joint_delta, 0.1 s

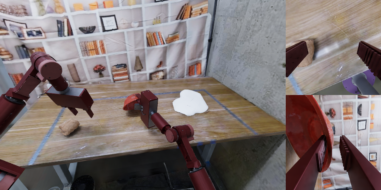R joints 152 -99 -107 -72 18 27 -99, 800 23 137, 90 44 1, 0 -1 100, 20. L joints -2 78 -49 -79 -52 113 -30, 685 281 120, 30 -12 -95, -26 -96 4, 79. Base. Camera 175 0 524, 86 0 -51, 0 -100 0

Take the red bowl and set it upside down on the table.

R489498514458487570500513 L451508506620471544573505 B500500500
